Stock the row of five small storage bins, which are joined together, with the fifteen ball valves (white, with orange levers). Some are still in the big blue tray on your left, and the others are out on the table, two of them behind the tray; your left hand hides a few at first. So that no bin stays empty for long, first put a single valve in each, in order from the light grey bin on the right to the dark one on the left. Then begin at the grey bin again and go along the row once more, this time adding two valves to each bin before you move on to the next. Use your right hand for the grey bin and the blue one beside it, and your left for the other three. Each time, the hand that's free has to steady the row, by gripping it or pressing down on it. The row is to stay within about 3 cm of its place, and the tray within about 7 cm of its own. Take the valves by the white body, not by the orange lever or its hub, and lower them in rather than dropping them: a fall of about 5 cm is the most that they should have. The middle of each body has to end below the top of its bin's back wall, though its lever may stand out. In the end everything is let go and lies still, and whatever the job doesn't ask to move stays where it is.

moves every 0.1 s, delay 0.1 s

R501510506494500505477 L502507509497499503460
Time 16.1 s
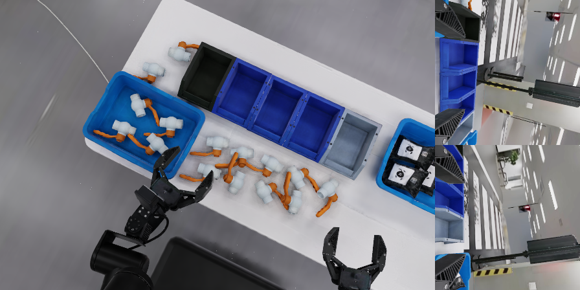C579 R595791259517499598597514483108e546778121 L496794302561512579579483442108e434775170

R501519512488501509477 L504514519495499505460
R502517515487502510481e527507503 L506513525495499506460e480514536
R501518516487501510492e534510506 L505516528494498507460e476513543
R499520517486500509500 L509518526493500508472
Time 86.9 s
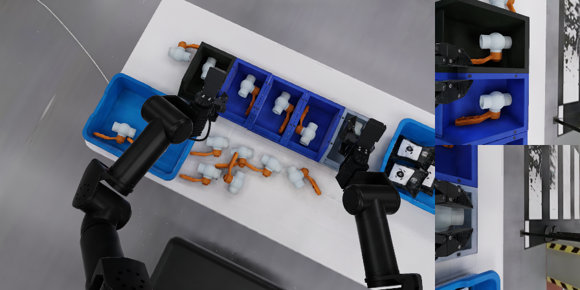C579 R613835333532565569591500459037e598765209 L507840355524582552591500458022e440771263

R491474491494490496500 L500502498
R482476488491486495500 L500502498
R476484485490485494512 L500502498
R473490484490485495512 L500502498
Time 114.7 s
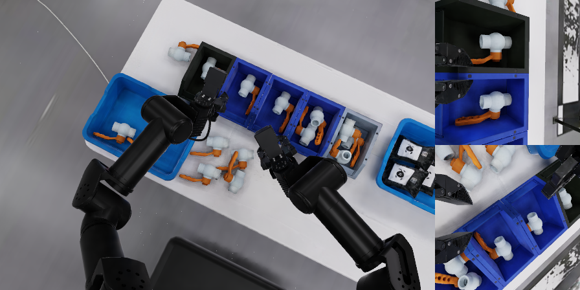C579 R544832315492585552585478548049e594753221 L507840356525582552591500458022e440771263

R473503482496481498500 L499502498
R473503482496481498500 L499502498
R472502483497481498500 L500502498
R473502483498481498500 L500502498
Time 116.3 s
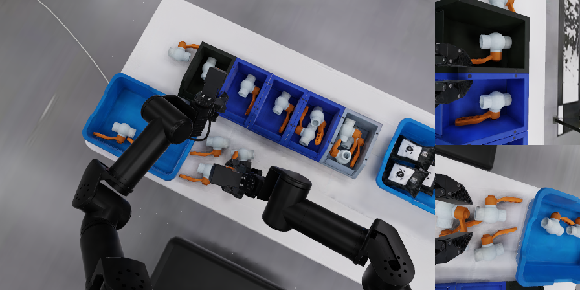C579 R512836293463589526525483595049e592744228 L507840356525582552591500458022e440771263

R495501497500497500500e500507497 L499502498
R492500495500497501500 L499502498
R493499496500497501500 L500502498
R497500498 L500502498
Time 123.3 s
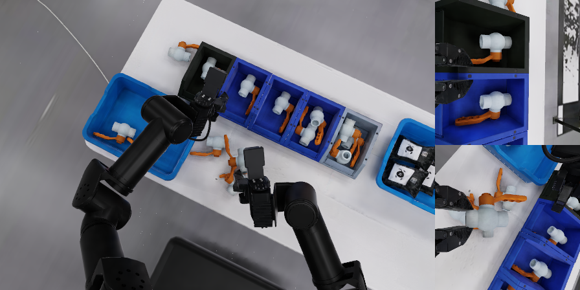C579 R525825292490590542599504514028e577778207 L507840356525582552591500458022e440771263

L500502498
L500502498
L499502498
L499502498
L500502498
L500502498
L499502498
L499502498
L500502498
L500502498
L499502498
L499502498
L500502498
L500502498
L499502498
L499502498
L500502498
L500502498
L499502498
R513502506501505500490 L499502498
R526503513502510499490 L500502498
R532504515502512498490 L500502498
R530504515502511498490e520493501 L499502498
R531505514502511498490e523491501 L499502498
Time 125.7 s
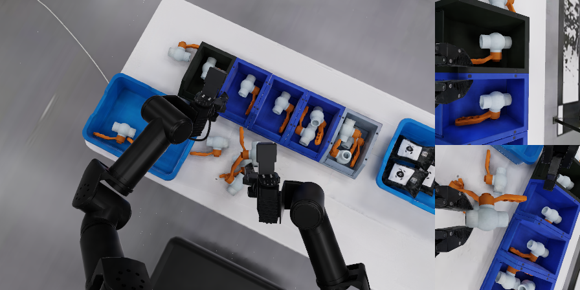C579 R535826298497589546600502501028e579778206 L507840356525582552591500458022e440771263

R534505515503511497490 L500502498
R530505515504510498490 L500502498
R530505515504511498490 L499502498
R531505514503511499490e512495500 L499502498
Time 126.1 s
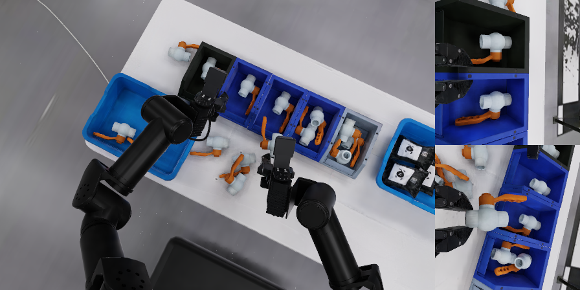C579 R548827304508586550599499485028e585776206 L507840356525582552591500458022e440771263

R530506514503511499490e513493500 L500502498
R533505515504511498490 L500502498
R530505515505510499490 L499502498
R531507514505510499490 L499502498
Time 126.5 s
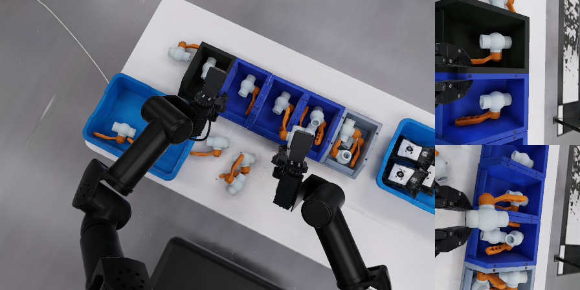C579 R560829311517583553595500469028e588774206 L507840356525582552591500458022e440771263

R529508513505510499490 L500502498
R518507507503506499490 L500502498
R513510504e507494503 L499502498
R512512505500502500490e508493504 L499502498
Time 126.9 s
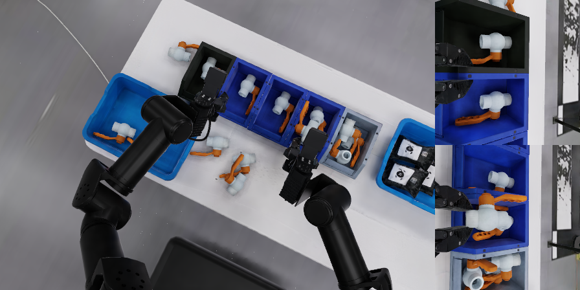C579 R570831316524579556591501459028e589774205 L507840356525582552591500458022e440771263

R514511505 L500502498
R505511503 L500502498
R502511501 L499502498
R499511500 L499502498
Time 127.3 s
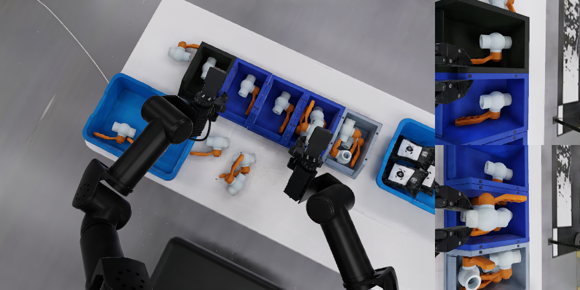C579 R574835318526579555591500458028e591773206 L507840356525582552591500458022e440771263

R499509500 L500502498
R498509500 L500502498
R499509500e504497502 L499502498
R498509499e504496502 L499502498
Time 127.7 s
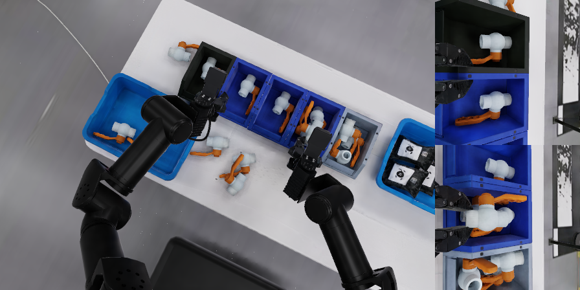C579 R574838318525579555591501458028e590773206 L507840356525582552591500458022e440771263

R502506500 L500502498
R500504500500500500514 L500502498
R500502500500500500511 L499502498
R500502499500500500509 L499502498
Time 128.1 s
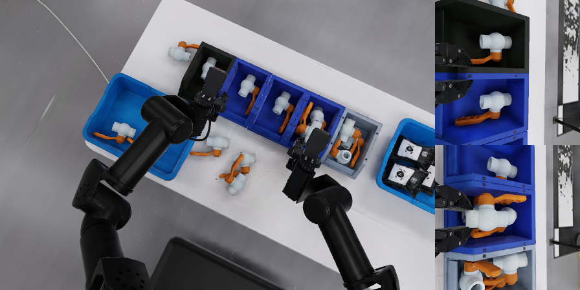C579 R574840318525579555591501458032e591772207 L507840356525582552591500458022e440771263

R499502499 L500502498
R499502499 L500502498
R499502499 L499502498
R499502499 L499502498
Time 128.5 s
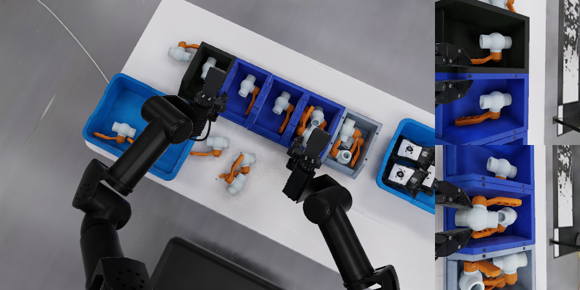C579 R574840318526579555591501458037e591772207 L507840356525582552591500458022e440771263

R499502499 L500502498
L500502498
L499502498
L499502498
L500502498
L500502498
L499502498
L499502498
L500502498
L500502498
L499502498
L499502498
L500502498
L500502498
L499502498
L499502498
L500502498
L500502498
L499502498
L499502498
R499488498 L500502498499500500521
R498477496 L500502498499500500521
R499466496 L499501498500500500518
R500462496 L500500498500500500507
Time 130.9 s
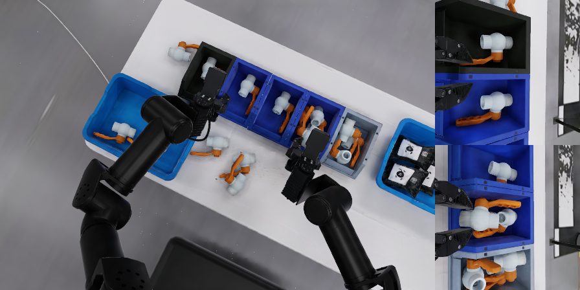C579 R573835316525580555591500458037e592772206 L507841355524582552591500458038e440771263

R501468498
R514473495500500500489 L499487498
R526476490499500500489 L498475495
R536482493500501500491 L499472485500501500506
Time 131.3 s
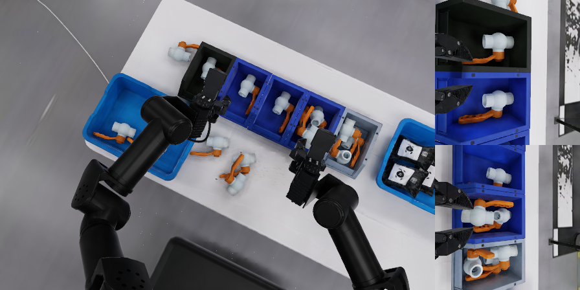C579 R575824313525580554591500458032e597770204 L507838354524582551591500458042e439771262

R535492494 L500478474500501500506
R535497493 L502489467499501500505
R535497493 L503496465
R535496493 L503501464499501500500
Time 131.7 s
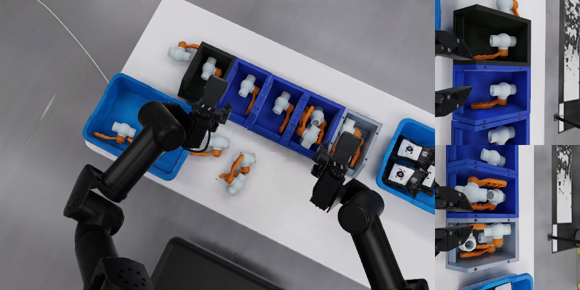C579 R589822310525581554591500458026e605767200 L507831344524583551590500457047e435773258

R535496493499500500500 L505503462
R535496494 L504503463499502500500
R537497494 L505503463
R537501494 L504502464e498513476
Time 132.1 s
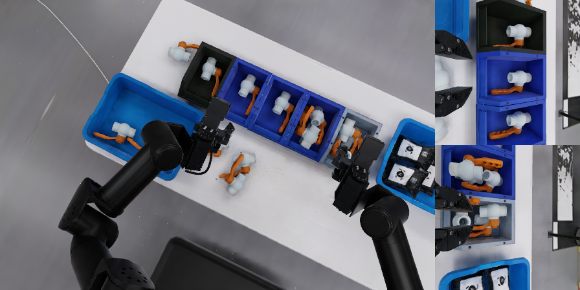C579 R602822307524581553591500459026e611764196 L508832329525583550590500456048e432778250

R536503495 L505503463499501500500e500513475
R529512500499501500500 L504503463
R522521505 L504502464
R512525507 L504502463499501500500
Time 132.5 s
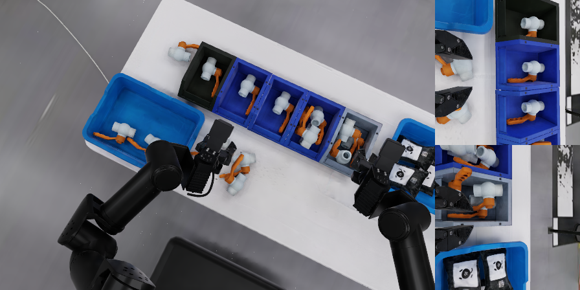C579 R614826307524581553591500458026e615761194 L510833315524583549589500455048e431782241

R507524507 L504503463
R504519507 L505503463499501500500
R504516506 L505503462
R504513506 L505502462499501500500
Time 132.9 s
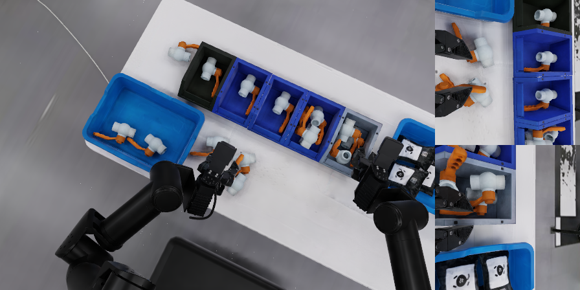C579 R617835309524582552591500458026e612762197 L512834301524584548589500455048e429784232

R504510505 L504503464
R502505503 L503502477
R501501502500500500473 L502501481499501500500
R501499501500500500473 L502500482
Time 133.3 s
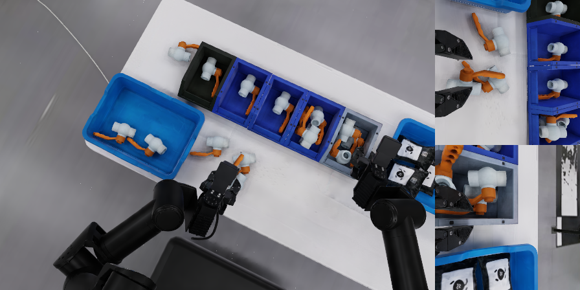C579 R617839311524582552591500458022e610763199 L513835289525585547589500454048e427785224

R501498501500500500483 L503501481
L502501484
L501501487
L501501489
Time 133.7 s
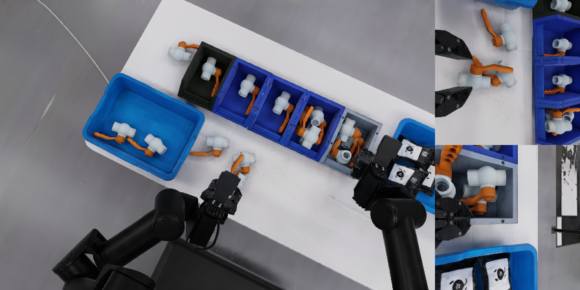C579 R618839311524582552591500458003e610763199 L514835283525585547589500454048e427786220

L501500492499501501500e504503493
R500499501 L501500493e505503493
R500500500 L502499493
L501500492
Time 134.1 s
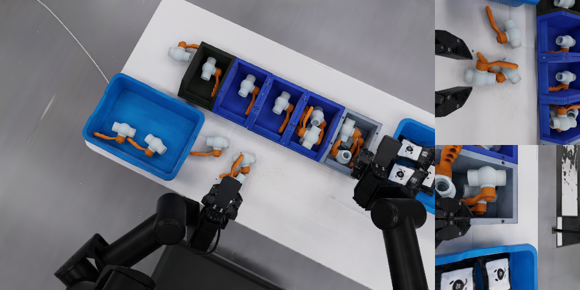C579 R618839311524582552591500458003e610763199 L514835279525585546588500453048e428786218

L501500492
L500500496
hold
hold
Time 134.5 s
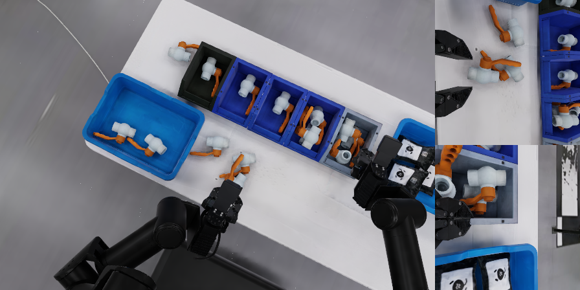C579 R618839311524582552591500458003e610763199 L515835277524585546588500453048e428786217

hold
L501505502496505502500
L502511503492510505500
L500512509492511507500
L501512508492511506500
L502518507496506503500
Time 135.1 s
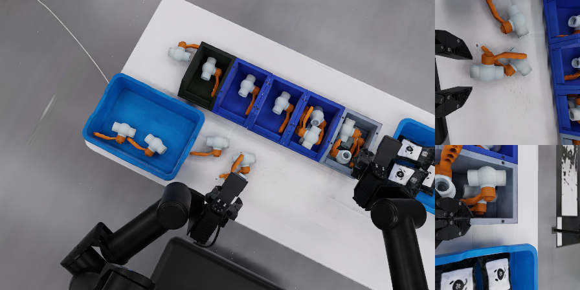C579 R618839311524582552591500458003e610763199 L515840277524591533581499441048e431787226

L502524507e497495513
L502524502e494495509
L500520503
L502515502
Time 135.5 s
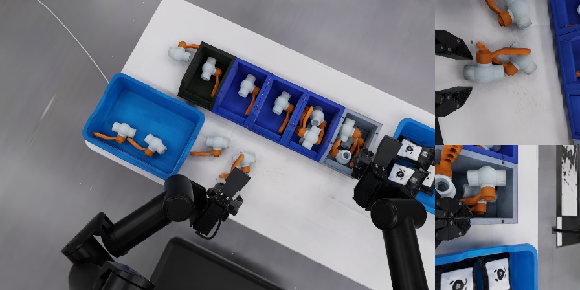C579 R618839311524582552591500458003e610763199 L516848280524592530579499439048e431786231

L501512502
L500507501500500501460
L500502500500500501460
L501500500500500500461
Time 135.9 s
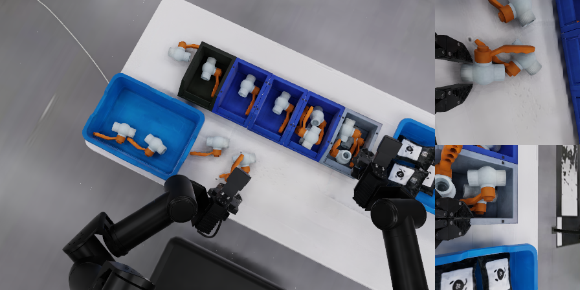C579 R618839311524582552591500458003e610763199 L516852280523593530579500439033e431786232

L501500500500501500472
L500500500500501500471
L500500500500500500471
L500488501
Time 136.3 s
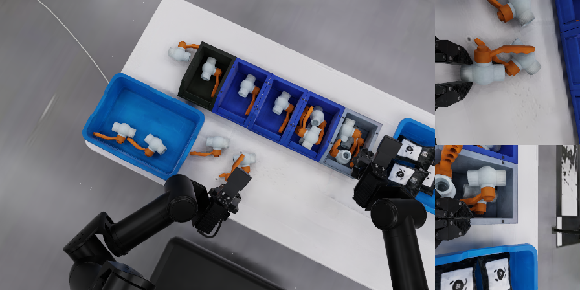C579 R618839311524582552591500458003e610763199 L517852280523592530579500439029e432786232

L501475503501499499490
L511467516505497497490
L517466527507496497490
L523466534508495497490
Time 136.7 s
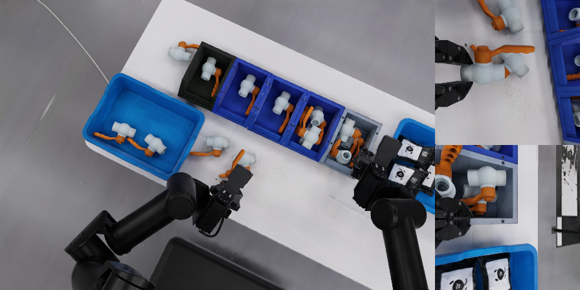C579 R618839311524582552591500458003e610763199 L518843284523591534581502441029e434786233

L525467540509495497490
L527467540509495496490
L526467541510495496490
L516480524506497497490
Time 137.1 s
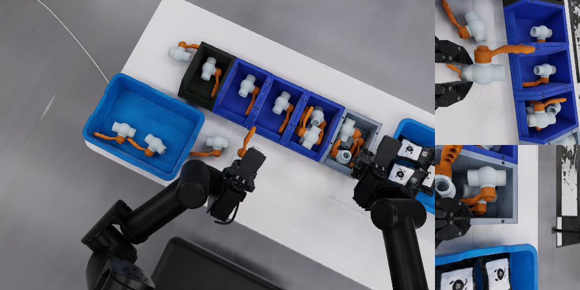C579 R618839311524582552591500458003e610763199 L528830300524585547585505448029e443787239

L505493507
hold
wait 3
R500501500 L507502512499499500490
R500502500 L513504524497498500490
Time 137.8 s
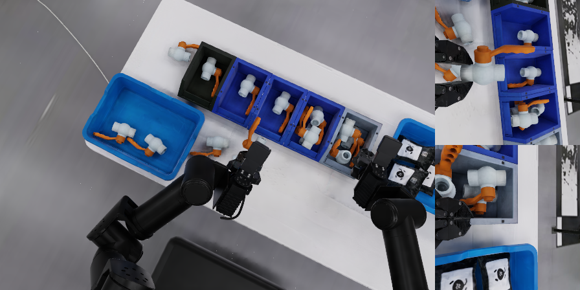C579 R618839311524582552591500458003e610763199 L531827304524583550586505450029e447787242

L516504530497498500490
L517504529497499500490
L517505529497499501490
L516504530497498501490
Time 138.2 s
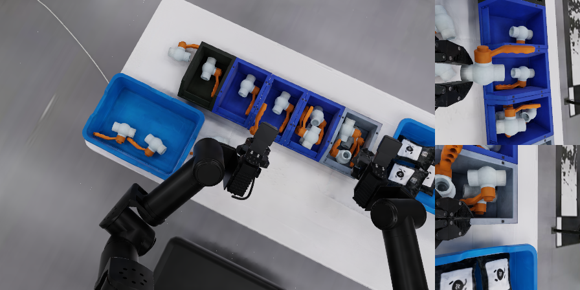C579 R618839311524582552591500458003e610763199 L536829314523585547587503451029e454784249

L516504529497498501490
L516504529497498501490e519481526
L517504529498498500490e519478526
L516504530498498501490
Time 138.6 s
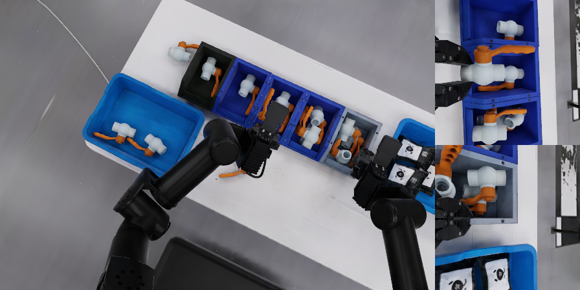C579 R618839311524582552591500458003e610763199 L543832327522587544589501454029e464777259

L515505530497498501490
L516503527497498501490
L508501518
L508503513
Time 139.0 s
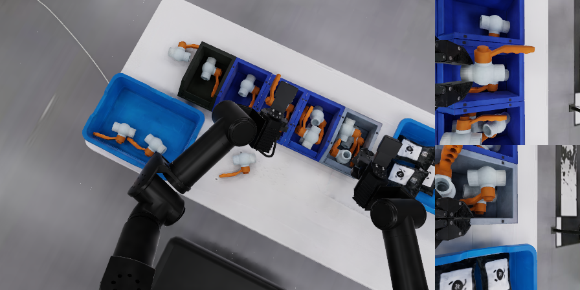C579 R618839311524582552591500458003e610763199 L549834338520589541590500456029e473769268

L507506514499499500490e511482512
L506504512e511482512
L503504511
L502508507
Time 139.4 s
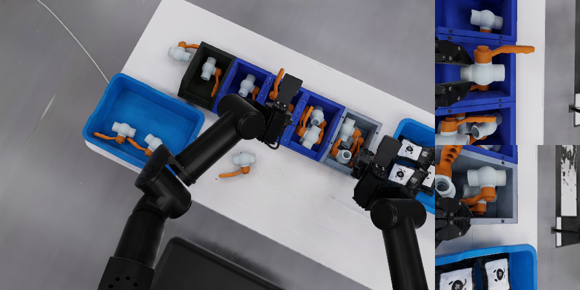C579 R618839311524582552591500458003e610763199 L552836343519589540590500457029e477763271

L503507504
L502505503
L501504502
L500506501
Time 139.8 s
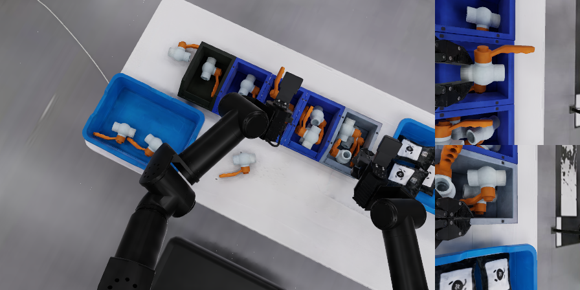C579 R618839311524582552591500458003e610763199 L552839344519590540590500457029e479761272

L500507500e501495503
L500504500e500494504
L498502502500500501514
L499501501499500500509
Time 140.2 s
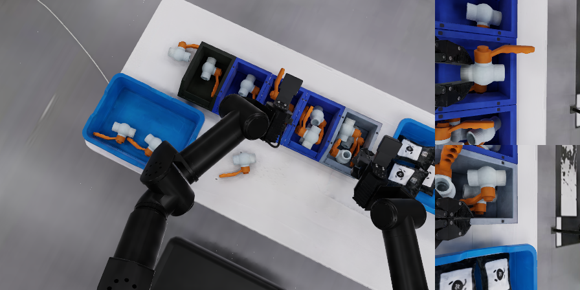C579 R618839311524582552591500458003e610763199 L553841344519590540590500457029e479760272

L500500500499500500508
hold
hold
hold
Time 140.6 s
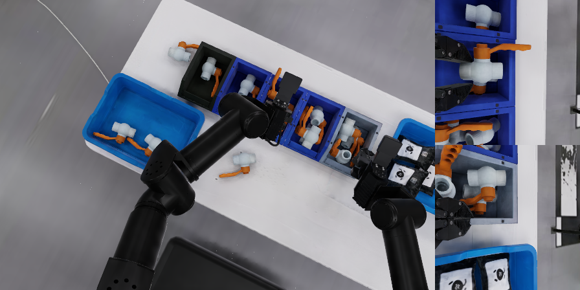C579 R618839311524582552591500458003e610763199 L552841345519590540590500457037e479760273

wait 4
L498489496
L496478491
L491480485500506499540
L487488478499513500540
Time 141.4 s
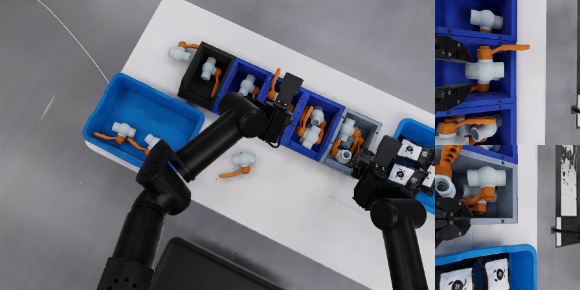C579 R618839311524582552591500458003e610763199 L552835341520590539590500456042e475761273

L483495476499517501537
L485497476499519499519
L483500476500520499508
L482501477501519500500
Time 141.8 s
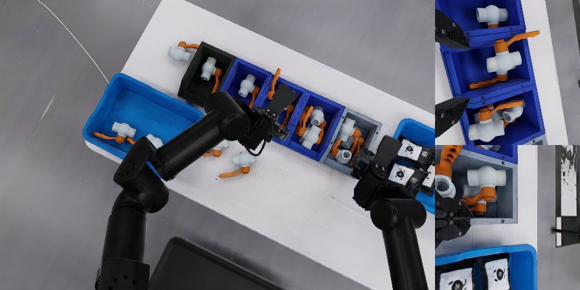C579 R618839311524582552591500458003e610763199 L546833331529591531576498435083e462762274

L483501476501519500500
L483501475501520499500
L482501476502520498500
L483501476502519498500
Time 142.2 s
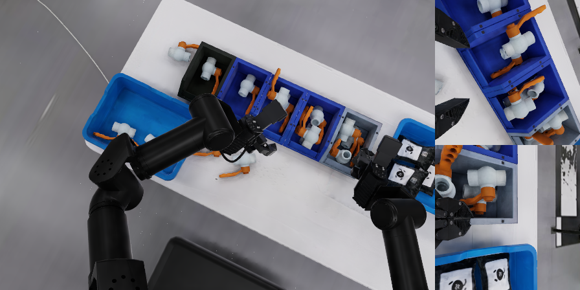C579 R618839311524582552591500458003e610763199 L540833321539590522554497416084e449760275

L489501485502511499500
L491501487502510498500
L492501485502512497500
L488502486502511499500
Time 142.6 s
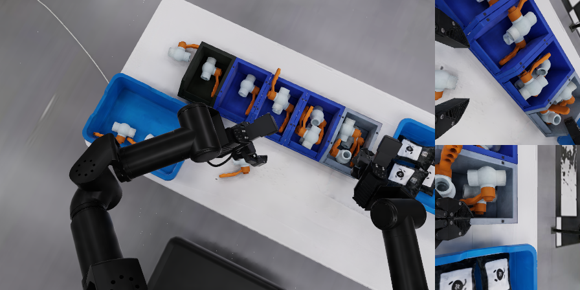C579 R618839311524582552591500458003e610763199 L536833314546588516537498407084e438757274

L492502487501509499500
L494502491502507498500
L495502493502506498500
L495502493501505499500
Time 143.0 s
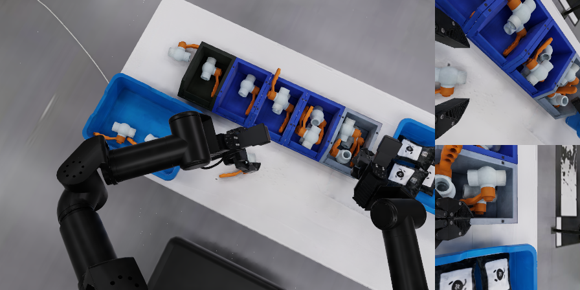C579 R618839311524582552591500458003e610763199 L533834309549586512525499403084e432754273

L497501496
L499503498501503499500
L500506498501505499500
L498508497501506499500
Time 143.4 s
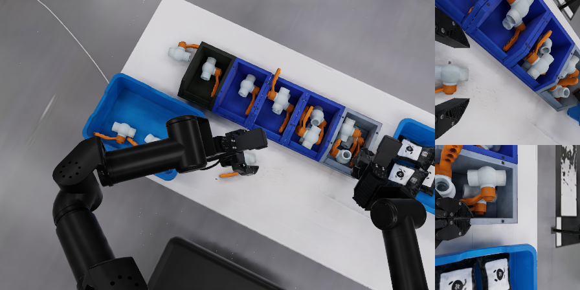C579 R618839311524582552591500458003e610763199 L533835307551585510519500402084e430754272

L498505499501504499500
L498502501
hold
hold
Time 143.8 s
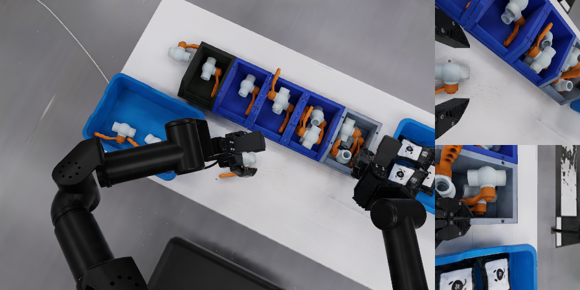C579 R618839311524582552591500458003e610763199 L533836306552585508515500401084e429754272

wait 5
L503514501500500500464
L507529501500501500464
L508534496499501500472
L507530497499501500490
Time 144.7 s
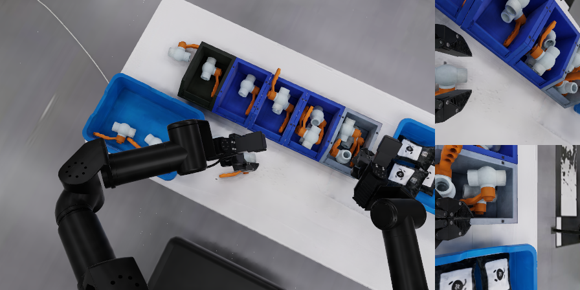C579 R618839311524582552591500458003e610763199 L534843308553584508514501401054e432756272

L506523499
L504518499
L503510498499500501460
L501504498499500501460
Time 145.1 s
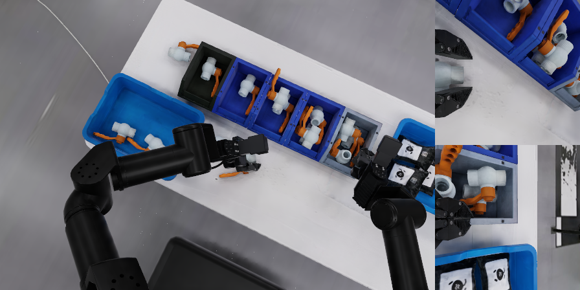C579 R618839311524582552591500458003e610763199 L536851308553585507513500401044e436760271

L501500499500500500461
L500500499500500500472
L501500499500500500472
L501500499500500500472
